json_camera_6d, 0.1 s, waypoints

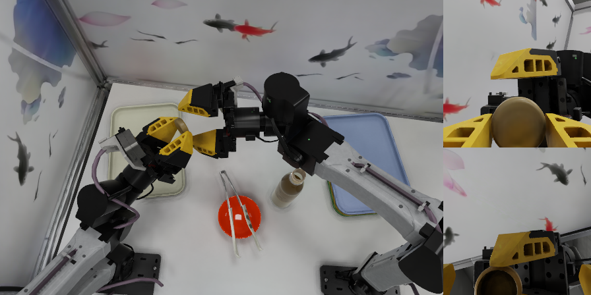R -61 -45 585, -100 2 9, 8 61 79, 91. L -77 -33 566, 68 -71 -18, 55 65 -52, 36. Camera 874, 2 -40 -91
{"right": {"position": [-0.061, -0.045, 0.585], "rotation": [0.036, -0.793, 0.608, 0.084, 0.609, 0.789], "gripper": 0.091}, "left": {"position": [-0.077, -0.033, 0.566], "rotation": [-0.488, -0.258, -0.834, 0.546, 0.655, -0.522], "gripper": 0.036}}

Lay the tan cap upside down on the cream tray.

{"right": {"position": [-0.060, -0.040, 0.569], "rotation": [-0.027, -0.811, 0.584, 0.068, 0.581, 0.811], "gripper": 0.092}, "left": {"position": [-0.073, -0.031, 0.568], "rotation": [-0.464, -0.278, -0.841, 0.534, 0.670, -0.516], "gripper": 0.000}}
